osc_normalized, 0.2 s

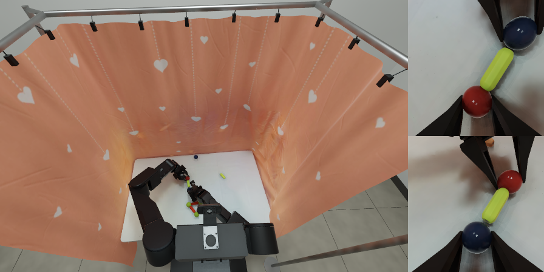R 379 116 26, 53 60 -60, 67 -73 -13, 33. L 475 141 26, -22 -59 -77, -65 68 -34, 33. Camera -117 26 1252, 63 -2 -78, -3 -100 -1

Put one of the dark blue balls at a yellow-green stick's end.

[0.012, 0.001, 0.002, 0.000, 0.000, 0.000, 0.54, 0.000, 0.000, 0.000, 0.000, 0.000, 0.000, 0.48]
